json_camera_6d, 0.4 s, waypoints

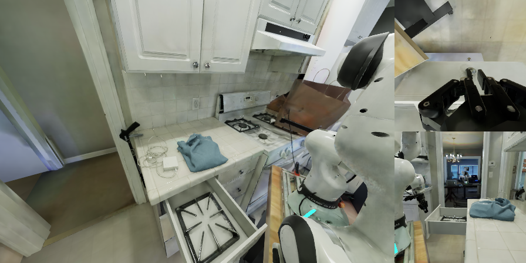R 167 473 388, -18 67 72, -87 23 -43, 14. Camera 527, 6 -86 -50
{"arm": {"position": [0.167, 0.473, 0.388], "rotation": [0.459, 0.708, -0.537, -0.870, 0.235, -0.433], "gripper": 0.014}}

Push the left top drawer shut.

{"arm": {"position": [0.158, 0.528, 0.433], "rotation": [0.461, 0.704, -0.540, -0.874, 0.256, -0.412], "gripper": 0.013}}
